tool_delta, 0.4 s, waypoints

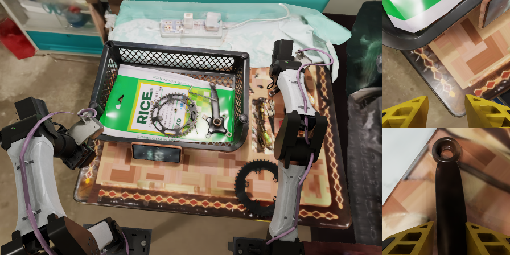R 377 851 546, 49 79 37, 61 -1 -79, 27. L -289 728 225, 16 97 19, 77 0 -64, 35. Camera 868, 2 92 38, 100 -2 0

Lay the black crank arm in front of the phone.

R500525413509505484485 L500500500500500500501
